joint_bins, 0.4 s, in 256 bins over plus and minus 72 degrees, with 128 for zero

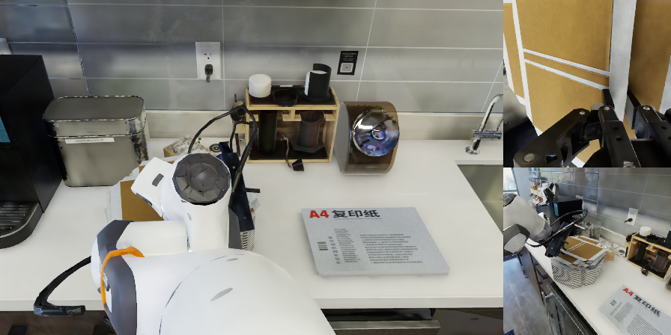R joints 42 -42 -66 -158 -41 165 -100, 483 -71 179, 58 22 -79, -75 -25 -62, 17. Camera -106 -212 777, 79 1 -62, 3 -100 2

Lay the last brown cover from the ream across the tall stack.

129 127 127 128 127 127 128 0
